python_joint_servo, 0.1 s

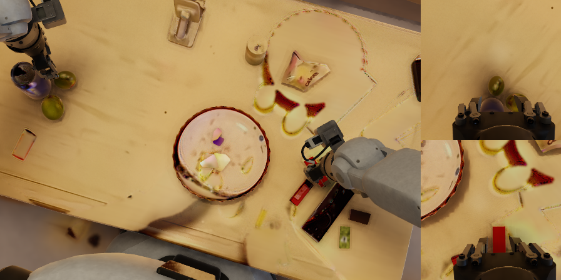R joints 8 60 -107 77 89 -22 3, 392 -191 33, 10 12 -99, 77 -63 0, 39. L joints -31 -40 127 -76 -73 21 19, 402 447 142, 0 0 -100, -78 -63 0, 60. Camera 158 -9 1266, 17 6 -98, 32 -95 0
right.servo_j([0.143, 1.050, -1.868, 1.337, 1.550, -0.383, 0.053])
right.gripper.move(0.039)
left.servo_j([-0.549, -0.704, 2.217, -1.329, -1.272, 0.364, 0.328])
left.gripper.move(0.060)

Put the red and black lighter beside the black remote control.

right.servo_j([0.239, 0.975, -1.874, 1.478, 1.559, -0.427, 0.088])
right.gripper.move(0.040)
